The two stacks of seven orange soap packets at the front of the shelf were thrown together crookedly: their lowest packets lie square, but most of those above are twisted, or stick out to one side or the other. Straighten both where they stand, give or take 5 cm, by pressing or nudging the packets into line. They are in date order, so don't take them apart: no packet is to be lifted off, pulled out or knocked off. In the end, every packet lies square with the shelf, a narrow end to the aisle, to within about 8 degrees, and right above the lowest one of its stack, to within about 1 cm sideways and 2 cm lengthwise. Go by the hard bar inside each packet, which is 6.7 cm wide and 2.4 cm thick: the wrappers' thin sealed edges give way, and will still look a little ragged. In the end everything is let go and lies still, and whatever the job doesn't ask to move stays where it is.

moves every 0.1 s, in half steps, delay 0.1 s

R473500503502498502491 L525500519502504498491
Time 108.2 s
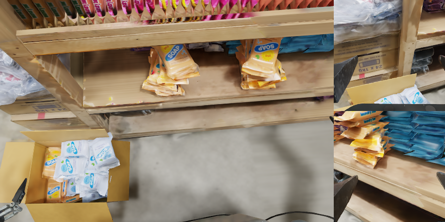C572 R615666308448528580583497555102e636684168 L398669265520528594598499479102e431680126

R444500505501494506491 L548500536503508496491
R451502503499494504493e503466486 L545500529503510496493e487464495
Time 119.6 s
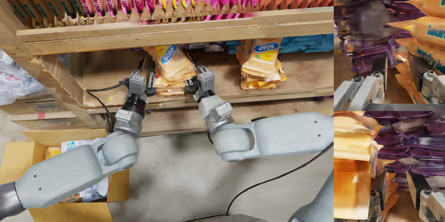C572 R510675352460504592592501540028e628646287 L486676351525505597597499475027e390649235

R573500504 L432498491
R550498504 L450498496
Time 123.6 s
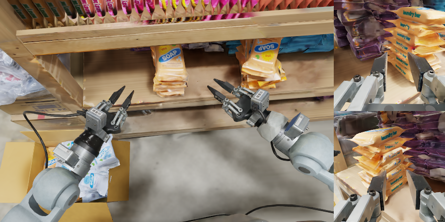C572 R528664323425508566566508574028e660656222 L473663318550509586587494451028e386656177

R507504493 L500504488498502500500
R509504496498498502500 L500504490
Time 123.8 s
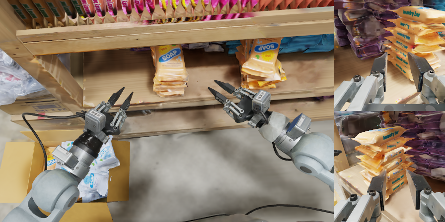C572 R529664322424508565565509575028e660657220 L472664317550509586587493451028e386657175

R505504493498496502500 L498502491
R505504497 L500500492
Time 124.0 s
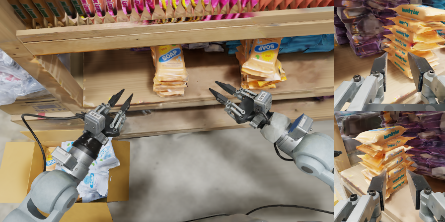C572 R529664321423508563564509576028e660657219 L472664317550510586587493450028e386657174

R504502499 L501500496
hold
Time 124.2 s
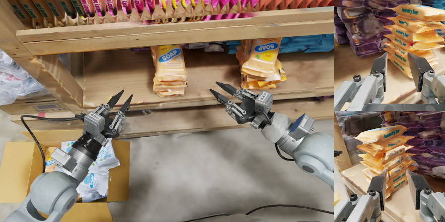C572 R530664321423508563564510577028e660657218 L472664316550510586587493450028e387657173

hold
hold
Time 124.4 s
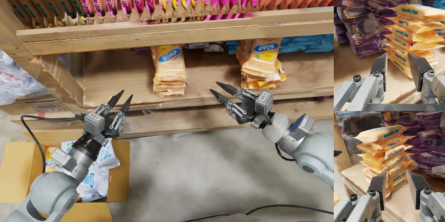C572 R530664321423508563564510576028e660658217 L472664316550510586587493450028e387657173

hold
R528502491 L514502489498504500500
R556502482498502500500 L529502479496508499500
R549502491 L524500482496506499500
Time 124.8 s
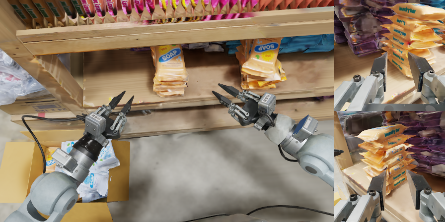C572 R533665319423509563563510577028e660659212 L474665315552511585586492449028e387657173

R548500495498504498500 L533498490498506500500
R561502491 L547498491
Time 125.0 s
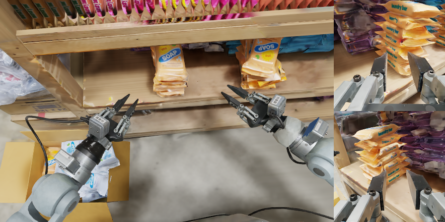C572 R538665318423510563564510576028e658661204 L476665313554512584584491447028e387657174

R580500497498506500500 L562498488498508500500
R551502502 L541502490498506500500
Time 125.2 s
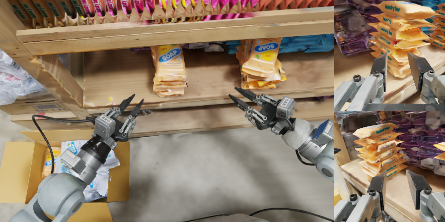C572 R544665317424511564565510576028e657662197 L481665312555512583584491446028e386656177

R548502503500506500500 L541502498500504500500
R559502499500504498500 L559502499500504498500
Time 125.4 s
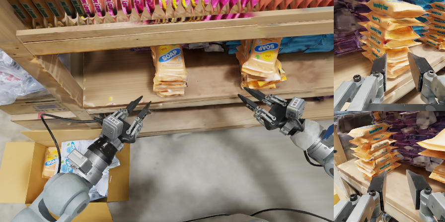C572 R549665317425511565566511575028e655663191 L485665312556512582583491445028e385655180

R579504503498508498500 L578506495498508498500
R578502507500508500500 L578508497498506500500
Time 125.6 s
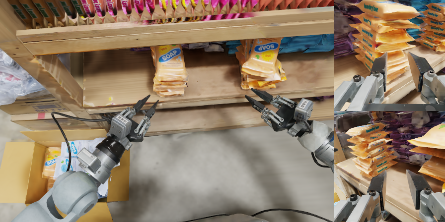C572 R556665316426511566567511574028e653664186 L492665312558512581582491443028e383653187

R576504509500508500500 L575508500498506500500
R573504510500508498500 L577506501498506498500
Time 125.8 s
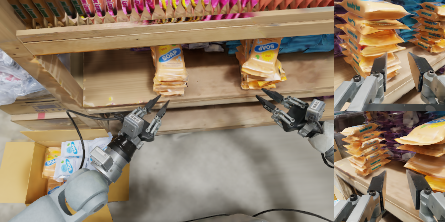C572 R563666317427511567568511572028e651664181 L499665312559512580581490442028e383651197

R546502507500506498500 L545506501
R545502509500506500500 L547506501
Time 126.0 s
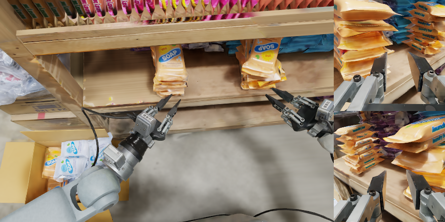C572 R569666317429512569570510571028e649664179 L506666313560512579580490441028e383649206

R558504507500504500500 L560506508
R575506513500508500500 L577506505
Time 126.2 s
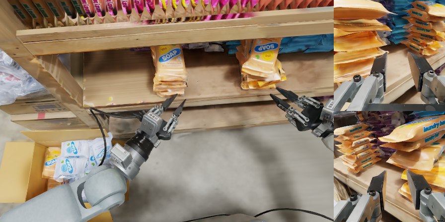C572 R573666318429512570571510570028e648664177 L511666313560512579580490441028e384648214

R549504510500506500500e494510491 L544504503
R545504511500504500500e496510497 L544504506500498500500
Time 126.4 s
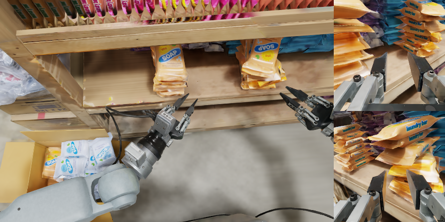C572 R580667319431512571572510568028e648665176 L518667314561512579580490440028e386646225

R557502513500504500500 L556504515500494502500
R568504517500506498500 L569506509500496502500
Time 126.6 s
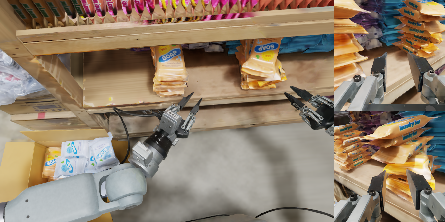C572 R583667319431512572573510568028e647665176 L522668315559512580581490442028e390645233

R548502514 L543502508
R537504511500504500500 L535504507500498500500
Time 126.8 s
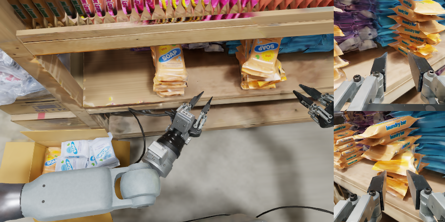C572 R590668321433513573574510567028e647666176 L528668316558513581582490443028e395644244

R533504510 L532502512500494500500
R532504512500504500500 L535502509
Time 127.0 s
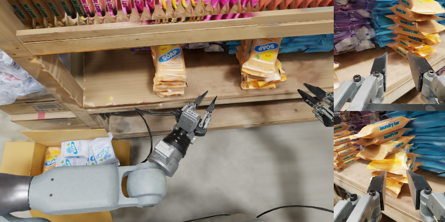C572 R593668322433512573575510566028e648665176 L531669317557513582582491444028e399644250

R528504512 L525502509500496500500
R521502508 L518502510
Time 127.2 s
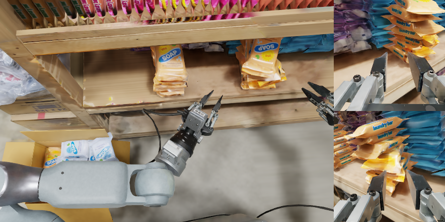C572 R596668323434512574575510565028e648665176 L535669317556513582583491445028e403643255

R517502507 L517500505500496500500
R513502505 L511500506
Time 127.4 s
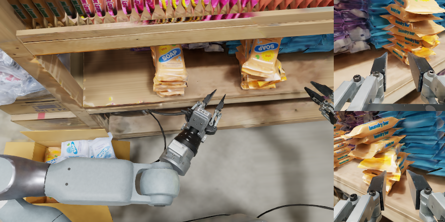C572 R598669323434513574576510565028e648665177 L537669318554513583584491446028e406643259

R511502504 L512500502
R511502504 L507502505
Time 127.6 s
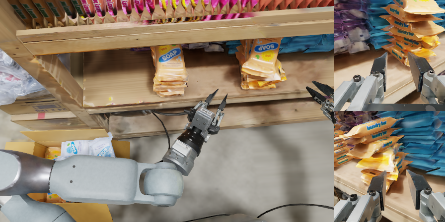C572 R599669324435513575576510565028e648665177 L538669318554513583584491447028e408643261

R509502504 L509502506500498500500
R509502504500502500500 L509500506
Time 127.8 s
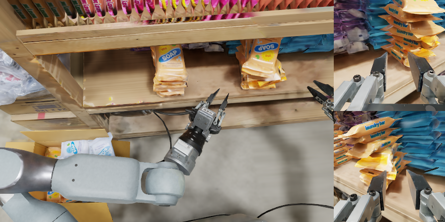C572 R600669324435513575576510565028e648665177 L539669319554513583584491447028e409643262

R507500503 L507498503
R506500503
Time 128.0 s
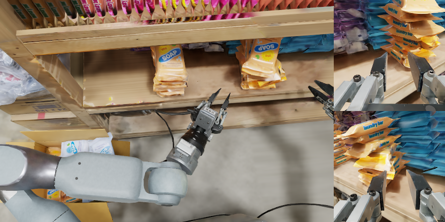C572 R601669324435513575576510564028e648665177 L540669319553513584585491447028e410643263

R504500503
hold
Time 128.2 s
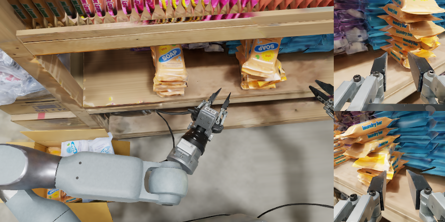C572 R601669324435513575576510564028e648665177 L540669319553513584585491447028e410643264

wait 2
R488494528504506499500 L507494528504494501500
R477486555510510500500 L511486557510488502500
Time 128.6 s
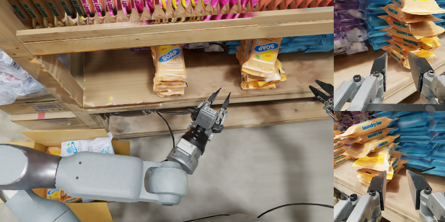C572 R601669326436512576577509563028e649665178 L540669320552513584585491448028e411643265

R469486543508504500500 L510486553508490502500
R473490544506508499500 L505490556506490501500
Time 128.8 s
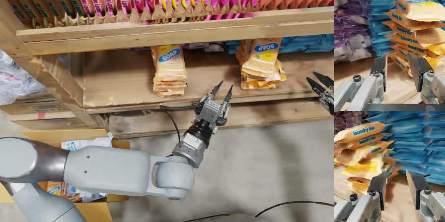C572 R599668331439510578579507561028e651666182 L542668325549510587587494451028e415643268

R474488558508512500500 L508488565508486502500
R468488551508508502500 L506490562508486502500
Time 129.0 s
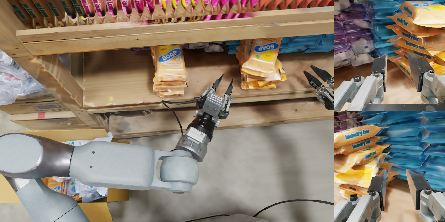C572 R598667336442508581582505557028e652666185 L542667331546508589589495455028e418643270

R471490553506510501500 L506490562506486501500
R476492562506516499500 L504492572506484501500
